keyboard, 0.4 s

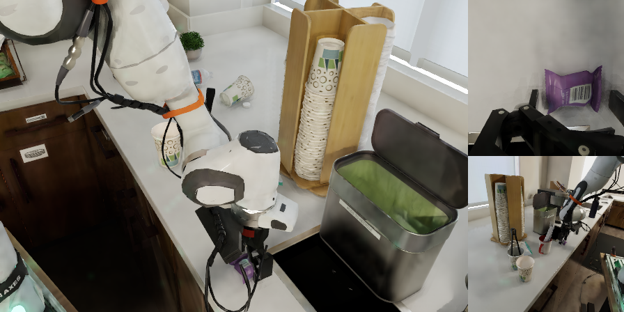R 44 738 567, -1 100 0, -44 -1 90, 78. Camera 749, 1 61 80, 100 -1 0

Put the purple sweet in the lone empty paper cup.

> x54
